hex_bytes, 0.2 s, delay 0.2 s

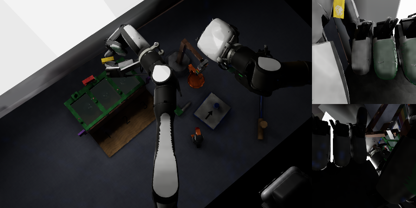R 189 990 377, 0 100 0, 63 0 -77, 70, tips 26 121 72, 30 27 78, 19 75 5, 35 73 -7, 50 72 -24. L -141 1082 384, -50 86 -10, -18 1 98, 10, tips 39 -96 64, 37 -59 66, 19 -76 8, 34 -74 -5, 46 -74 -24. Camera 1218, 0 97 22, 100 0 0

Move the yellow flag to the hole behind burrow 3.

80080080080080080035C8008008008008008008008008008008008008008008007E980283780280D7F0FFF800800800800800800800800800800800800800800800
